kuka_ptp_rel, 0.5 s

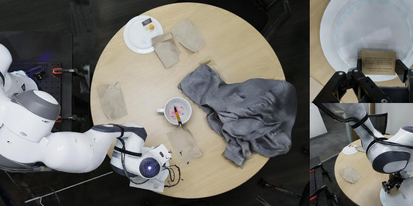R joints -42 47 12 -108 -18 151 -96, 521 -301 29, -3 1 -100, -97 23 3, 61. Camera 552 -211 1381, 0 12 -99, 100 -4 0

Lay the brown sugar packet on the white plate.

PTP_REL {A1 0.15, A2 -0.04, A3 -0.10, A4 -0.07, A5 -0.71, A6 0.23, A7 0.45}
GRIP(45.0)
